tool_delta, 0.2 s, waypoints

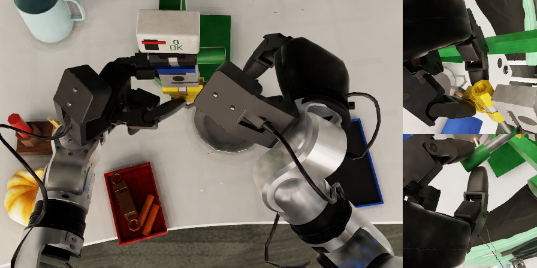R 62 559 269, -46 86 22, 11 -19 98, 16, tips 4 72 129, 2 96 125, -44 44 62. L -26 597 275, 99 13 -5, -5 -1 -100, 17, tips 17 -70 128, 17 -90 131, -33 -36 59. Camera 777, 0 94 35, 100 0 0

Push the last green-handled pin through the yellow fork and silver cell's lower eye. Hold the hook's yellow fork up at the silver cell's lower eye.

R498501494500493498484t500500500i500500500m500500500 L500501506501507499483t500500500i500500500
